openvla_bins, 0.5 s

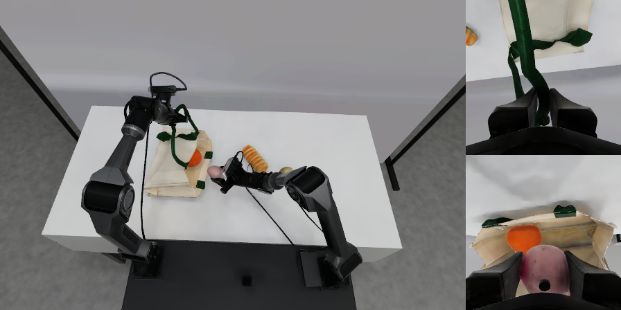R -61 77 1113, -81 -10 59, -46 73 -51, 48. L -208 -125 969, 9 1 100, -98 -17 10, 14. Camera 1087, 1 -52 -85

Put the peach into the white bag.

67 128 154 130 118 102 115 128 128 128 128 128 128 1
